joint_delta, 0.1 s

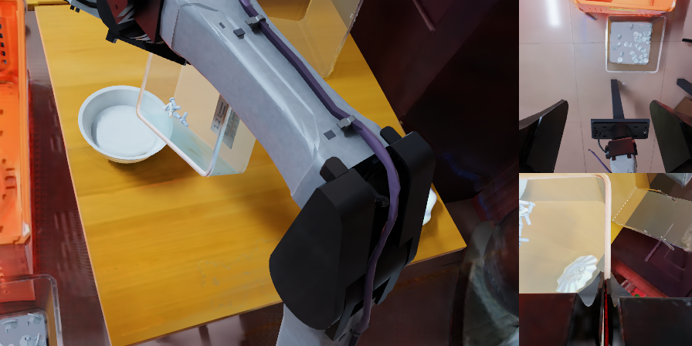R joints 20 107 105 -59 37 -46, 435 -205 245, 57 -44 -69, 58 -38 72, 3. L joints 11 85 110 -88 5 10, 270 274 310, 47 -1 -88, -1 -100 0, 87. Camera -6 7 704, 43 -40 -81, -30 -91 29

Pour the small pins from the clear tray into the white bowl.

R555541479545646433497
